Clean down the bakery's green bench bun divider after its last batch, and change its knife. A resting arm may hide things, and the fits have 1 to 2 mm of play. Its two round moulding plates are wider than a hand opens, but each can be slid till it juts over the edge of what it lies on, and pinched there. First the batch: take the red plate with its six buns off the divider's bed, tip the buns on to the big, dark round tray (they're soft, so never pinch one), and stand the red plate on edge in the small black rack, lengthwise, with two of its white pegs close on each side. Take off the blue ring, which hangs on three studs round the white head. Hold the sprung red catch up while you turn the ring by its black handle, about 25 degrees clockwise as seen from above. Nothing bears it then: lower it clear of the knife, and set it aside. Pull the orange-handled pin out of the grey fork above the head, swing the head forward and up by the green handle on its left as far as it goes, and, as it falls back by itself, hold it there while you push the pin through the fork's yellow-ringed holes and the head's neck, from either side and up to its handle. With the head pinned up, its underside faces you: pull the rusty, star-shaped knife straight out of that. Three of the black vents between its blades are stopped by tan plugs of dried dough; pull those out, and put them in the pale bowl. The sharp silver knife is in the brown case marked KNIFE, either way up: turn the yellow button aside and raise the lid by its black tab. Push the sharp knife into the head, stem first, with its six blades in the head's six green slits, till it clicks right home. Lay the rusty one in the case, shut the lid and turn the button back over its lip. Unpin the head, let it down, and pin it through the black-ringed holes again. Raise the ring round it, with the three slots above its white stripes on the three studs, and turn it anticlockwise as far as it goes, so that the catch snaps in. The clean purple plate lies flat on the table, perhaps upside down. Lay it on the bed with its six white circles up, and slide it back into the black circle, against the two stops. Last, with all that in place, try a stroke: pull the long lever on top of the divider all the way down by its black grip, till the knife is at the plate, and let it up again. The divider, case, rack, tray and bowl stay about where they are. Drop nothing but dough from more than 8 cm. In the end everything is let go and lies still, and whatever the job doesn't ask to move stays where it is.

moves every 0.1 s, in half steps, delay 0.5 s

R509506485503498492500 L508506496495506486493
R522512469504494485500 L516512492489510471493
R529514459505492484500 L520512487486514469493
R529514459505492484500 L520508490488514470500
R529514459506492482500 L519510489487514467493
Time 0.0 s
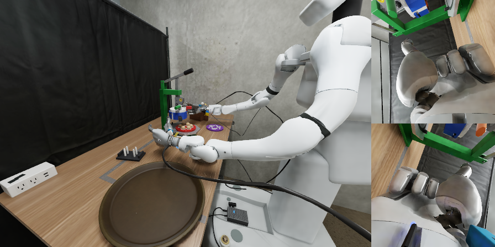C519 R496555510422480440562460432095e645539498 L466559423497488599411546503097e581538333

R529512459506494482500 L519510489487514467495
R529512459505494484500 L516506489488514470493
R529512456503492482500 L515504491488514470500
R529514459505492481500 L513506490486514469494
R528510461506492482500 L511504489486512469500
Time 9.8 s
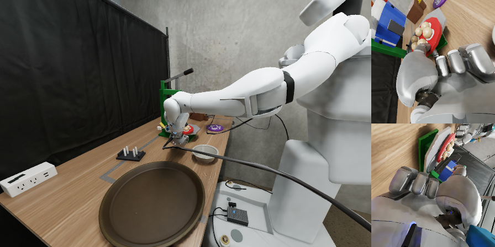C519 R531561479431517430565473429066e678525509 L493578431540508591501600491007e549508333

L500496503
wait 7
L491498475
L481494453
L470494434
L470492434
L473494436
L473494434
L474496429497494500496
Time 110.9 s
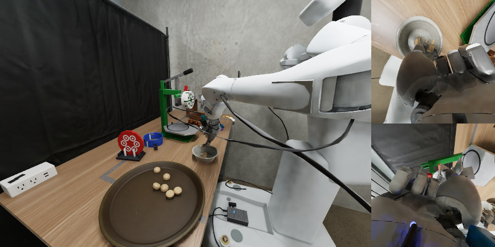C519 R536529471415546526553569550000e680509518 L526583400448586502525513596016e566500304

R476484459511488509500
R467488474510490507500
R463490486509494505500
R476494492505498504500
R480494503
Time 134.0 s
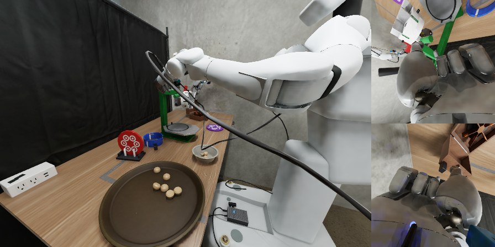C519 R526540596476596487569507428040e632497529 L483517439528577557408505539039e554502318

hold
hold
R501522498
R502544497
R509558492
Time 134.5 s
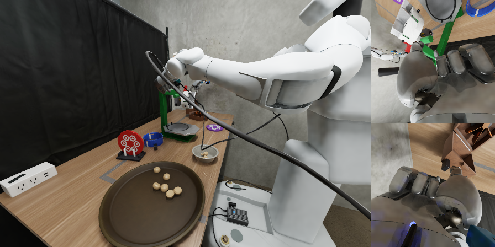C519 R523540598475596486569507428040e628495528 L483517439528577557408505539039e554502318

R513558490501500498500
R518534483504500501500
R524512478506500505500
R535498474513500513500
R544502466518500519500
R553510458523498523500
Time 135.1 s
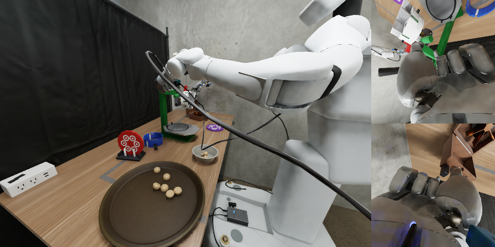C519 R524548598475596487569508428040e630498528 L483517439528577557408505539039e554502318

R557516453526498525500
R558522451526500525500
R558526451524500524500
R557532453523500526500e591532454
R554532453523500526500e576532450
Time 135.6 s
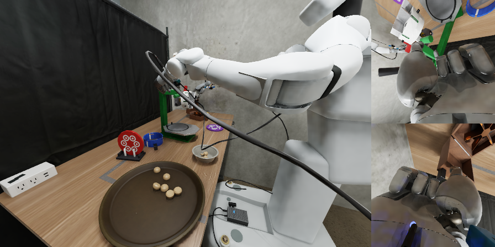C519 R530548592463593497566524429040e650507526 L483517439528577557408505539039e554502318

R551540456524500524500
R549542457523500526500
R546548460520500523500
R542552462519500522500
R541554466510502510500
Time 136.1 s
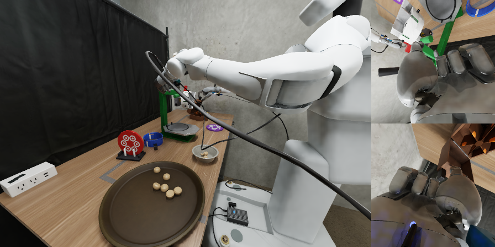C519 R541551582441578519556556439040e675516516 L483517439528577557408505539039e554502318

R538554467
R526546480
R516546489
R511548496
R509546495
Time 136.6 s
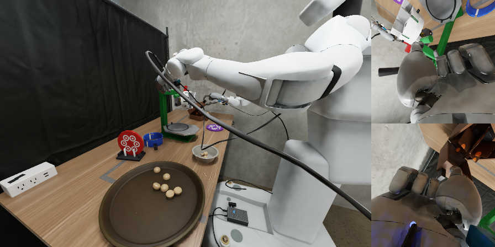C519 R552559572426559532541578453040e684525505 L483517439528577557408505539039e554502318

R506540492
R505538494
R502532497
R503528500
R512520491
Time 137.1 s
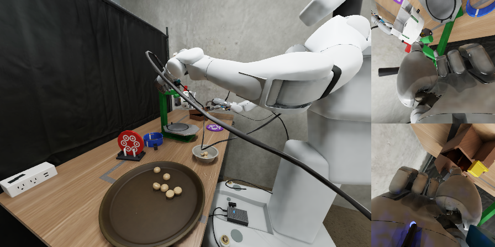C519 R557571568426559533541578453040e685528501 L483517439528577557408505539039e554502318

R518516483
R515512487
R514506488
R515504487
R515504487
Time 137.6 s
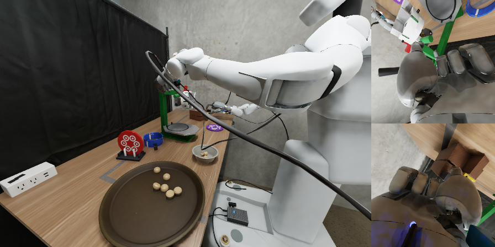C519 R558579567426559533541578453040e683530499 L483517439528577557408505539039e554502318

R514502488
R514502488
R514504488
R513504490
R509504492
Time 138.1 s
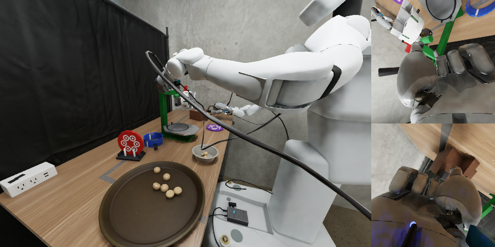C519 R562580564426558533541578453040e686530497 L483517439528577557408505539039e554502318

R505504496
R504504498
R503502500
hold
hold
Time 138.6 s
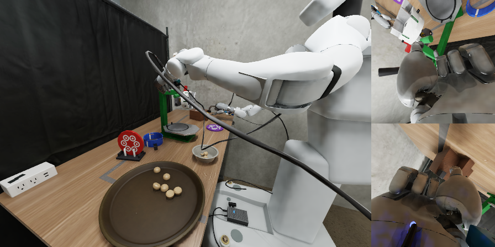C519 R564580561426558533541578453041e689530495 L483517439528577557408505539039e554502318

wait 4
R495496491498514499500
R489490481497530498500
R483484469496536499505
R480480467496536499505
R476476469496536502500
R473472469498536503500
R473474469496534502505
R473474469497534500505
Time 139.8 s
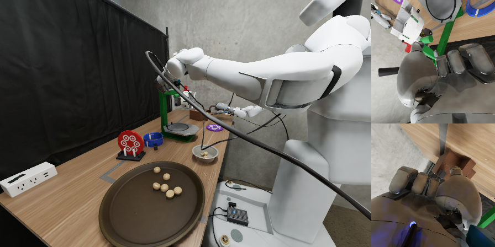C519 R564580560433561543536577447041e689533490 L483517439528577557408505539039e554502318

R472476471497536500505
R469478468496536502500
R475486480496520502500
R482492491
R498496503
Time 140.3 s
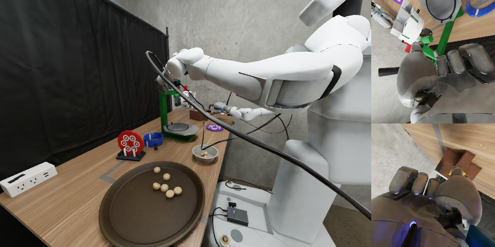C519 R562577554452563561518575436047e680543477 L483517439528577557408505539039e554502318

R499496502
R499496502
R499496502
R499496502
R499496502
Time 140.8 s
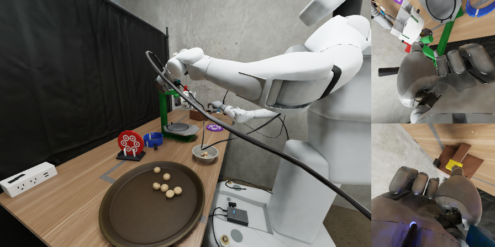C519 R558574550465565567506573432050e665548471 L483517439528577557408505539039e554502318

R499496502
R499496502
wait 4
R490506510
R483514519500498500500
R481514521
R487508517e483504489
R486504512e482504484
R490506507
R490506507
R490506507
R488508509
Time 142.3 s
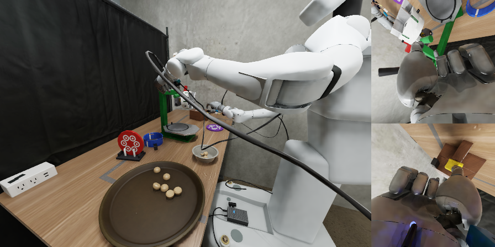C519 R555575553464565567507574433050e663548472 L483517439528577557408505539039e554502318

R488508509
R491506511
R493506512
R496506512
R500506510
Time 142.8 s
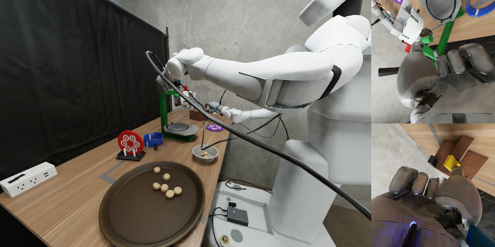C519 R552576555464564567507574433050e659549471 L483517439528577557408505539040e554502318

R498498503
R495490496
R492480491
R488472486
R492480491
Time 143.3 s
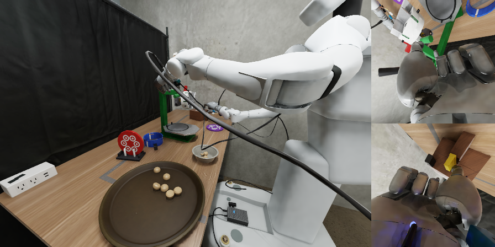C519 R549577557464565567507574433050e657549472 L483517439528577557408505539040e554502318

R496492495
Re499502489
Re499502489
R501504498
R503504500
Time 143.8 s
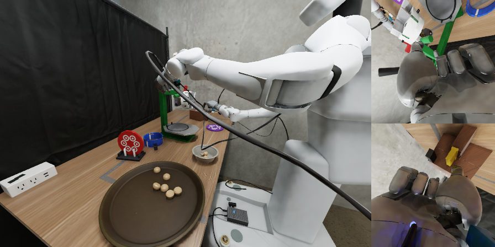C519 R548573556464565567507574433050e656549472 L483517439528577557408505539040e554502318

hold
hold
hold
hold
hold
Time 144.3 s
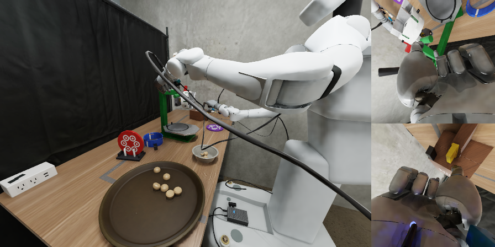C519 R548572555464565567506574433050e656549471 L483517439528577557408505539040e554502318

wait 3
R493472470486494502500
R488446440471486505500
R479426429467482510500
R480432431467482510500
R476444439467482510500
R475452448465482509500
R471460455465484509500
R468460460468484508500
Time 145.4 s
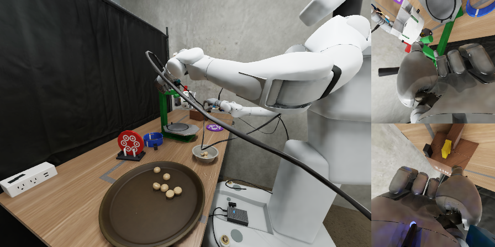C519 R546567548460573555509563423050e660549472 L483517439528577557408505539040e554502318

R467462462467484507500
R468464463465484509500
R467462464467486510500
R468464466467486510500
R465466463465486509500
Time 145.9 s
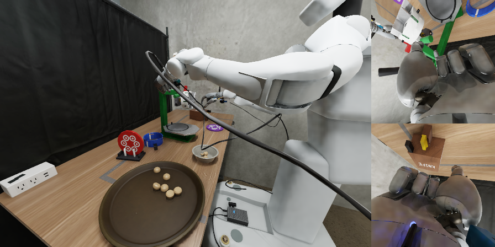C519 R540558533448583522519537409050e663548475 L483517439528577557408505539040e554502318

R467468467467486507500
R466466466465484509500
R467466467465486509500
R466470469467486507500
R466472466465486509500
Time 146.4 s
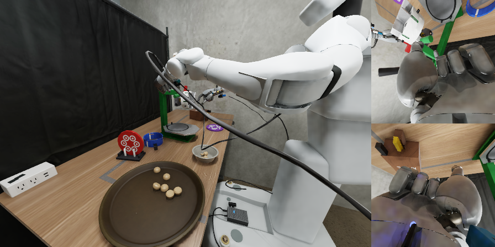C519 R531551520442580484533505406050e656548478 L483517439528577557408505539040e554502318

R466474466464486508500
R466476466465486506500e461492515
R466474466465486506500e463490519
R467476467465486506500
R466476466464484508500
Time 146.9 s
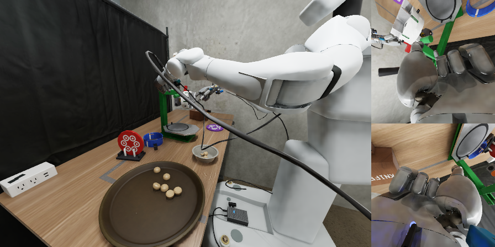C519 R524545510442568455546481413050e647547479 L483517439528577557408505539040e554502318

R465476463464484508500
R465478463467486507500e469488511
R467480464471488505500e476488514
R476490476479492501500
R480496477490496500487
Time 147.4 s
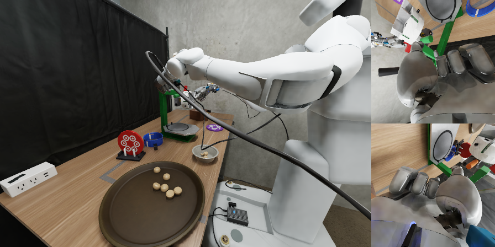C519 R515539499447545428559459431050e637545481 L483517439528577557408505539040e554502318

R484498475496498499487
R487498475497498500494e499498504
R489500479e503498510
R491504485
R494504485
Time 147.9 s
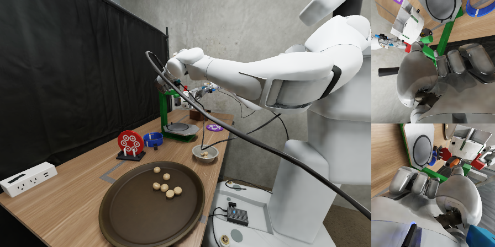C519 R508534490454523414568447449048e630544481 L483517439528577557408505539040e554502318

R494500485
R492500484
R493498487
R496498492
hold
